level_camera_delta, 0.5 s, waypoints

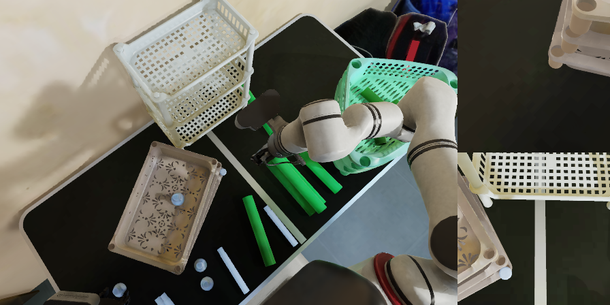R 84 729 250, -18 96 20, 74 -1 67, 33. L -297 874 -92, 4 92 40, 99 0 -11, 47. Camera 908, 0 95 33, 100 0 0

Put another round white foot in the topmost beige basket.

R500500500500500500499 L501507504500500500455
